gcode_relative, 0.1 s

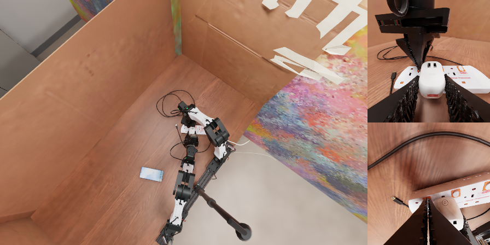R 317 -311 44, -4 12 -99, -96 -28 0, 0. L 264 -283 46, 55 -81 -23, -83 -56 -2, 44. Camera 137 -11 1314, 17 -23 -96, -79 -61 1

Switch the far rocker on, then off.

T1 G91 G1 X-1.9 Y0.6 Z-3.2 A0.1 B0.8 C-0.1 S0.0
T2 G91 G1 X0.0 Y0.0 Z0.0 A0.0 B0.0 C0.0 S25.4
